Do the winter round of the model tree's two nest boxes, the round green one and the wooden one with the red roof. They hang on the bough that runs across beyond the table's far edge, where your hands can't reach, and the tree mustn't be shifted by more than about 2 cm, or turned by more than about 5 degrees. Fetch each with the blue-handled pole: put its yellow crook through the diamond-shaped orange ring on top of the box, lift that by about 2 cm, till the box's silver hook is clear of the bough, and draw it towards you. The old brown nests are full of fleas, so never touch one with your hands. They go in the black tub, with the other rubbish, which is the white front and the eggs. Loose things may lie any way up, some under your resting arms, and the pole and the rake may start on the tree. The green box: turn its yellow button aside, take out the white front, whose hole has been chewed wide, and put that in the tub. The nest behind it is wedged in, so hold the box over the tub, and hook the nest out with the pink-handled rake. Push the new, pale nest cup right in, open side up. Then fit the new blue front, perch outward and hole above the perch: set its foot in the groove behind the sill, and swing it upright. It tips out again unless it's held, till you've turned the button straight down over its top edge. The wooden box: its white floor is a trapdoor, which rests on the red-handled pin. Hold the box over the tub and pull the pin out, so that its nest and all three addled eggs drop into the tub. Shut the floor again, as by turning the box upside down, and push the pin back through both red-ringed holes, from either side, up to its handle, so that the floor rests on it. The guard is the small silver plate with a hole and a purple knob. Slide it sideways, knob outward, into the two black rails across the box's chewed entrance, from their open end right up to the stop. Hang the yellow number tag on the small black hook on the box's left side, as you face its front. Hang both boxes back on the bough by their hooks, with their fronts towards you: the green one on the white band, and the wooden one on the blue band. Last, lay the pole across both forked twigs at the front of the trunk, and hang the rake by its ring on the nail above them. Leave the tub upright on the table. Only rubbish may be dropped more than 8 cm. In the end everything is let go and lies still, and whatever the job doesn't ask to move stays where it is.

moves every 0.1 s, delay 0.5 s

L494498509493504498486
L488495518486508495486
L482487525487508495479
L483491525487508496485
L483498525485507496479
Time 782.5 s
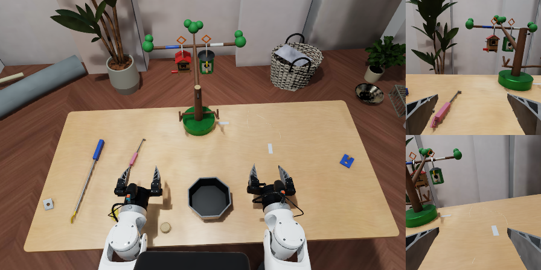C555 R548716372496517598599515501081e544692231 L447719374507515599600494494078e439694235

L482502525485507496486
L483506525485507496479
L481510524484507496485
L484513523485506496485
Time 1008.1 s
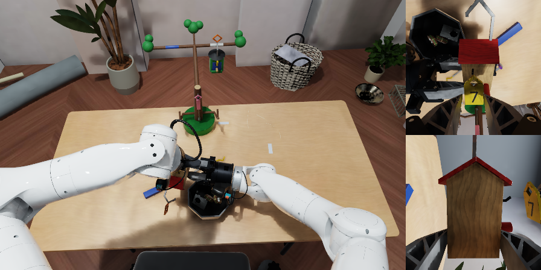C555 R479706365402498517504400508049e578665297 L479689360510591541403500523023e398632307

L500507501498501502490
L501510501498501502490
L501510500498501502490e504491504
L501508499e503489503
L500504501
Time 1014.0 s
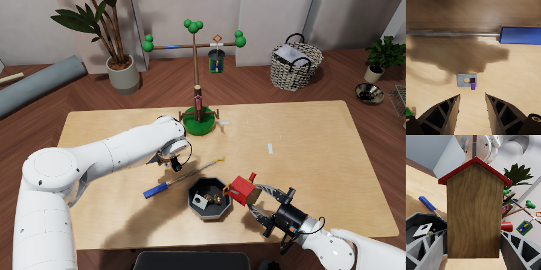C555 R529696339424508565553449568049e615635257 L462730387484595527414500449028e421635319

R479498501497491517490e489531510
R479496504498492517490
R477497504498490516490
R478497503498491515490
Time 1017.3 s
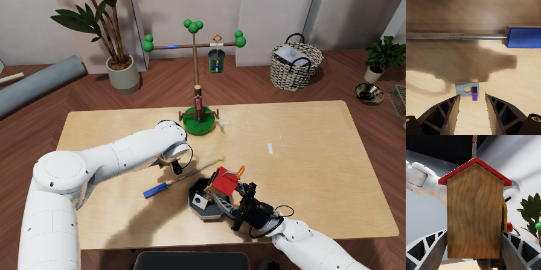C555 R506690342420454538543499590049e594673263 L462737387484595526413499450028e424639319

L498503502500500501473
L498501501500500501473
L498500501500500500487
L498500501500500500494
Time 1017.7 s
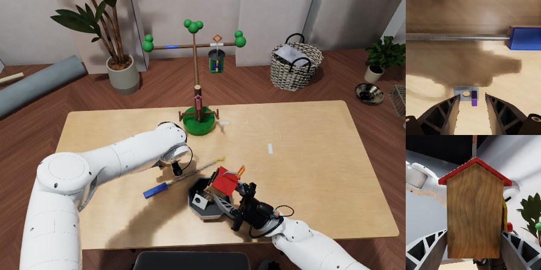C555 R506690342420454538543499590049e594673263 L462739388484595526413499450028e425640319

L497500501500500500494
L497500501500500500494
L498500501
L498500500
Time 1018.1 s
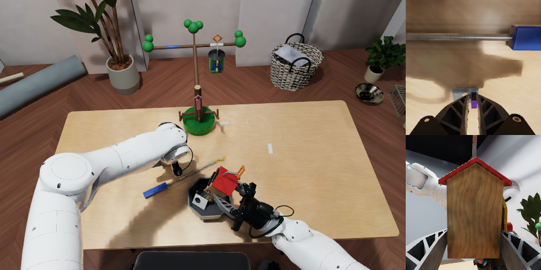C555 R506690342420454538543499590049e594673263 L462740388484595526413499451007e426641319

hold
hold
hold
hold
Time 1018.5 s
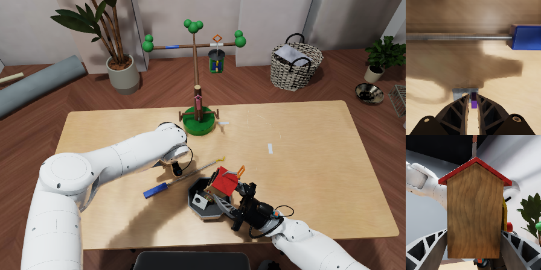C555 R506690342420454538543499590049e594673263 L462740388484595526413499451006e425640319

R500501501 L499490500
L500480500
L502474501
Re494509488 L504474500
Re492511485 L509474491498498493494
R502499501 L515473482495497488494
L511480486497498491494
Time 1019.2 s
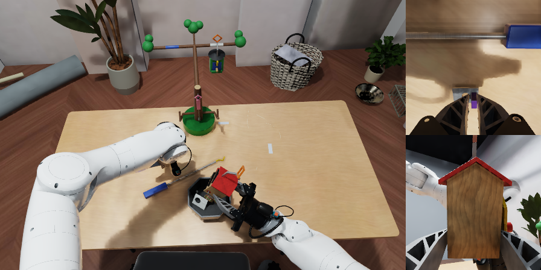C555 R506691341420454538543499590049e593674262 L460737387483595525413498451006e423639319

L513481485497499490494
Re491510485 L515478479494498487494
Re489512484 L512479485496498490494
R502499502 L513480484496498490494
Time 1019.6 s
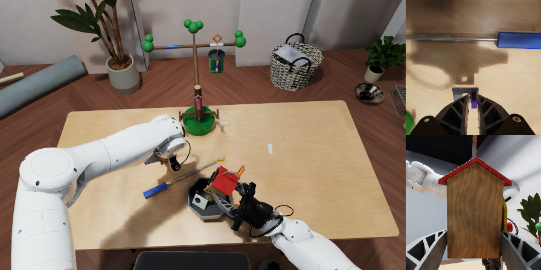C555 R506690342420454538543500590049e592676259 L463727383491597521415503448006e418634318

L515478478494498488494
L511480485496498490494
Re490509487 L512480484496498490494
Re489510486 L515477479494497488494
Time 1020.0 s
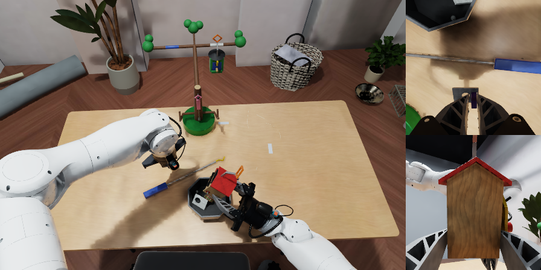C555 R506690342420454538543500590049e590677258 L468719374506599513418512445006e409631314

R503500501 L512480485495498491494
L512480484495499491494e490504491
L514477479494498488494e487504489
Re491507490 L511482483495498490494
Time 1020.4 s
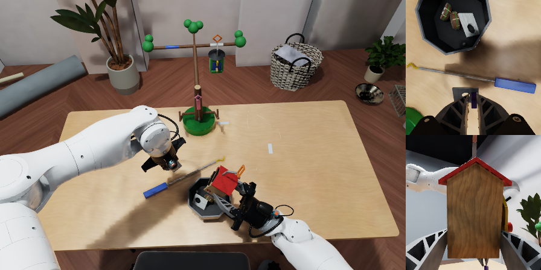C555 R506690342419454538543499590049e589679256 L473711366521598505422520440007e403630311

Re489508489 L511482483494498491494
R501499502 L515478478492498489494
R500500500 L511482483494498491494
L511482482494498491494
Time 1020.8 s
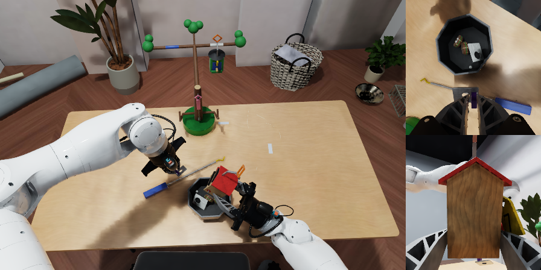C555 R506690342419454538543499590049e586681253 L477703358535594497428525436007e398630307

L513478478492498489494
Re491506492 L510482484494499492494
Re491506492 L510483484494499492494
R501499501 L512481481493498491494
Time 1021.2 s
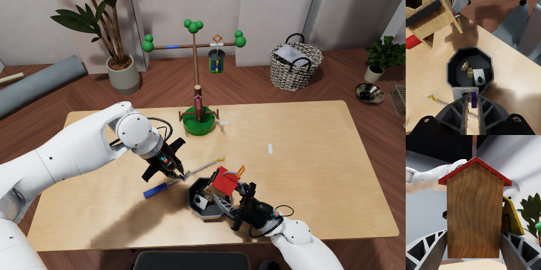C555 R506690342420454538543499590049e584682252 L482696350547587489433527431007e394630303

L510483483494498492494
L506490490497500495494
L505492493497500496494
Re492505494 L507490491496499495494
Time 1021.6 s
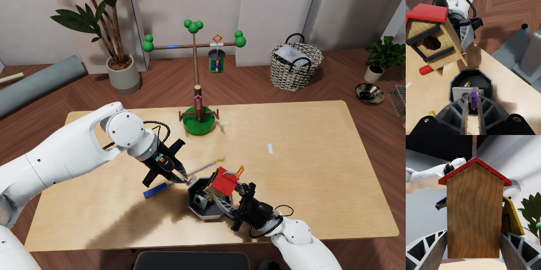C555 R506690342420454538543500590049e583683251 L486689343557580481438528427007e391631301

Re492505493 L506490491497499496494
L504492493498499497494
L504493495498500497494
L504494495498500497494
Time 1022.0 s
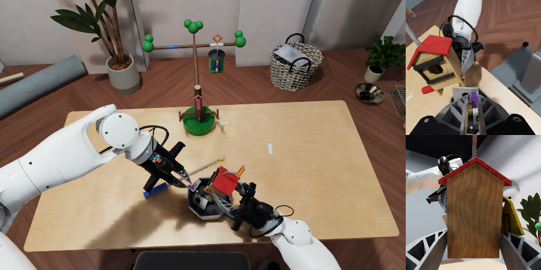C555 R506690342420454538543499590049e582684250 L488684337564573477441527424007e389631298

L504494495498500497494
L503494495498500497494
L503495496
Re494503496 L502497498
